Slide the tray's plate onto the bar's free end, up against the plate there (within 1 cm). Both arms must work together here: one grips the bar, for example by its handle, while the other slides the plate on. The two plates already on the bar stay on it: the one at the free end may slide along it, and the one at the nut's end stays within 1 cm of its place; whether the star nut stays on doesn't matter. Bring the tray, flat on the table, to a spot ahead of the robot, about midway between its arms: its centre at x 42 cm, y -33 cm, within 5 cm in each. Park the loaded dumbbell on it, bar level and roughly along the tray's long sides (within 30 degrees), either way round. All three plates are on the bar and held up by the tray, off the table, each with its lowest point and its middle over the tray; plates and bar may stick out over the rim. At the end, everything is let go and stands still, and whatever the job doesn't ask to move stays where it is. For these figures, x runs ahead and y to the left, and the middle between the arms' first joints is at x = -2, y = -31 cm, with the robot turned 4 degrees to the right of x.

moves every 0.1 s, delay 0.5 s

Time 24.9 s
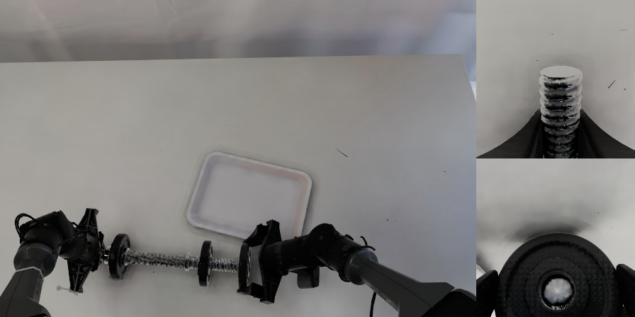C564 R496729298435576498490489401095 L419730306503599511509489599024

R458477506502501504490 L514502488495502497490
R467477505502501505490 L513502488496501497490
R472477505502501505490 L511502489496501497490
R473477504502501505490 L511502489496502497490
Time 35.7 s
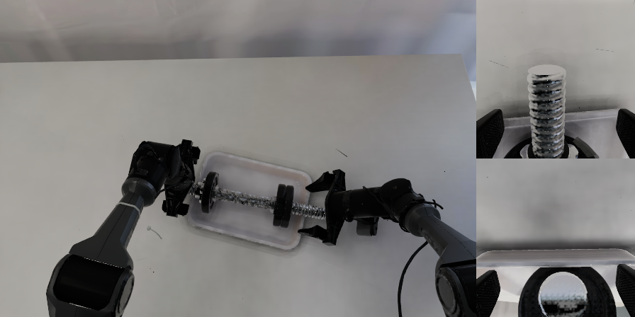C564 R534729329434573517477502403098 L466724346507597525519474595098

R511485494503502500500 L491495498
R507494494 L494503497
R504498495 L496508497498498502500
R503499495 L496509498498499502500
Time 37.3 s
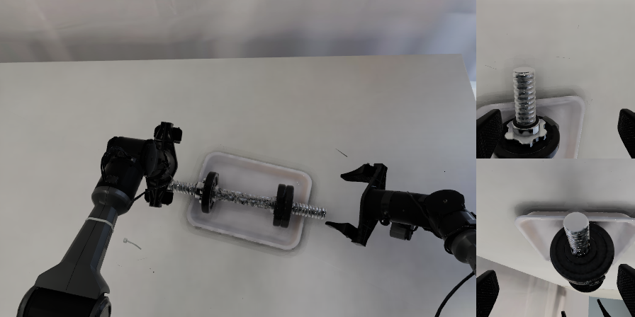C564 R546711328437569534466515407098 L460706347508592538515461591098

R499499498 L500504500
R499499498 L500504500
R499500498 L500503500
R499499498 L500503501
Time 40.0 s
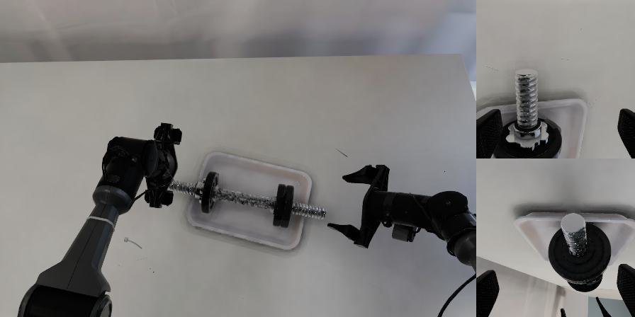C564 R547711327437569534466514407098 L460707347507592538515462591098

done
